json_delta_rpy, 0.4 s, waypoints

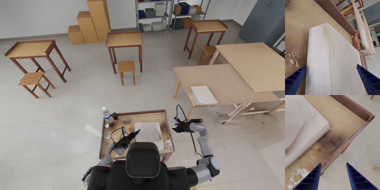R 467 -321 144, 41 52 -75, 79 -61 0, 51. L 445 50 65, 75 -52 -40, 3 -59 81, 103. Camera -55 -30 1303, 62 2 -78, 1 -100 -1

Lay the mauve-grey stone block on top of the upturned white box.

{"left": {"position": {"x": -2.8, "y": 62.7, "z": 9.0}, "rotation": {"roll": 4.4, "pitch": 1.0, "yaw": 0.0}, "grip": 0.99}}
